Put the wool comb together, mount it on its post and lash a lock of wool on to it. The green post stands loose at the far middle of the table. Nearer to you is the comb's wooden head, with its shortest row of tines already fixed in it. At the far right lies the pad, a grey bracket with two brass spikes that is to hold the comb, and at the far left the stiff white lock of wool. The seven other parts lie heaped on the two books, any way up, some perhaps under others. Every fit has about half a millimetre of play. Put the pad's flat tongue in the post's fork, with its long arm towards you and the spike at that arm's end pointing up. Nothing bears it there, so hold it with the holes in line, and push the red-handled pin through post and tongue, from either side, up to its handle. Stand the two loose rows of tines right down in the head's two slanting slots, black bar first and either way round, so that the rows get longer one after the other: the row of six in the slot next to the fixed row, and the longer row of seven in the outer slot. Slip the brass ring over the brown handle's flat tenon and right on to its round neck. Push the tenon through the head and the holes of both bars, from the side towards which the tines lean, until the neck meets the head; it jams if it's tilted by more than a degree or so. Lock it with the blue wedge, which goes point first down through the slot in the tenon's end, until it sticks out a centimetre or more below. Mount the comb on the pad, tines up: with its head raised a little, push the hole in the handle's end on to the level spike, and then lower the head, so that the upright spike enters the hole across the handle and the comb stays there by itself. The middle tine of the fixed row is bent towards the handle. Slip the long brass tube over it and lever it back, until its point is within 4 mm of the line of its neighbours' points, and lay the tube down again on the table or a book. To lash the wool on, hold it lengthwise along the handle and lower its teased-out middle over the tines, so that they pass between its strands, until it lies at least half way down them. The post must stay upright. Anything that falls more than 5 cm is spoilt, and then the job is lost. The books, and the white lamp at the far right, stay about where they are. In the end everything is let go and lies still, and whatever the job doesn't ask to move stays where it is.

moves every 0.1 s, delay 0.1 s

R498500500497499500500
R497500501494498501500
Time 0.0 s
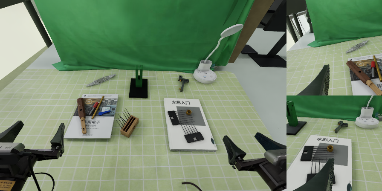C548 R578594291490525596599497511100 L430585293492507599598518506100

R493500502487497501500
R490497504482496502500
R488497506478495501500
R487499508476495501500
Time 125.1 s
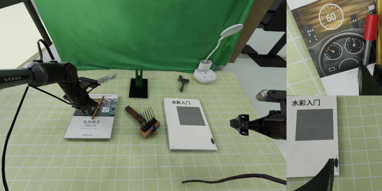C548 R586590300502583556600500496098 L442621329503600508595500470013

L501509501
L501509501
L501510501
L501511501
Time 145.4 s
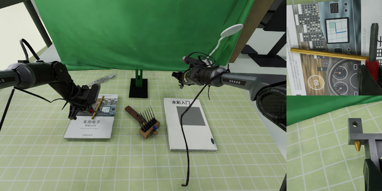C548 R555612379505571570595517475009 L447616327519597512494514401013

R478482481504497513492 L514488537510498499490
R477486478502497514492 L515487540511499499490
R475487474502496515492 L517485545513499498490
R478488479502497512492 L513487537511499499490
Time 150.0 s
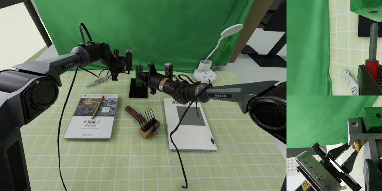C548 R497595366432521570514598485009 L475603383523577559499561421014

R500498500
hold
hold
hold
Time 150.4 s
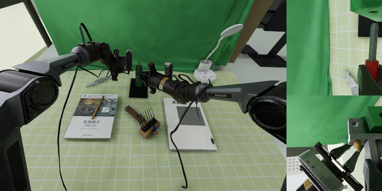C548 R497594366431520570514598485009 L475603383523577559499561421014

R500501500
R500502501
R501503501500498500492
R501505501
R501504501
R500503501
hold
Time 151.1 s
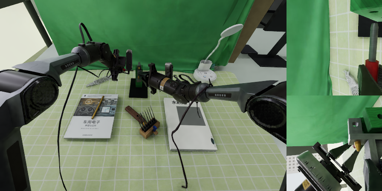C548 R498595366430520569514598486009 L475603383523577559499561421014

R500501500
R500502500
R500503500
R500504500
R500504500
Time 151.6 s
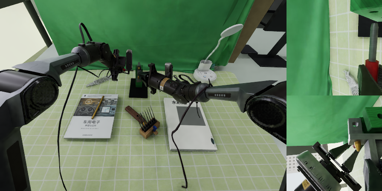C548 R497595366430520568514598486009 L475603383523577559499561421014

R501503500
R501503500
R501503500
R501503500
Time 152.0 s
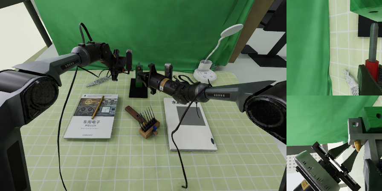C548 R497596366430520568514598486009 L475603383523577559499561421014

R500503500
R499502499
R498502499
R497502499
R496502499
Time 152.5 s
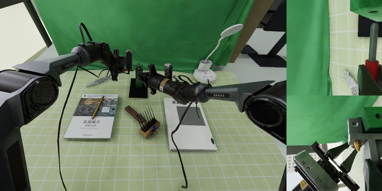C548 R497596366430520568514598486009 L475603383523577559499561421014

R495501499
R496500499
R497501500
R497500500
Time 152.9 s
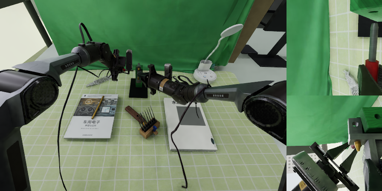C548 R497597366430520569514598486009 L475603383523577559499561421014

R497501499
R498502499500500501492
R499503499
R499504499
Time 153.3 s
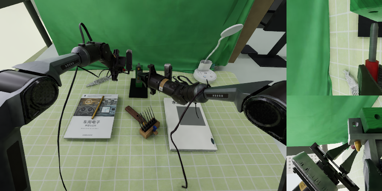C548 R497597367430520569514598486009 L475603383523577559499561421014

R500504499500500502492
R500504499
R500503499
R500503498
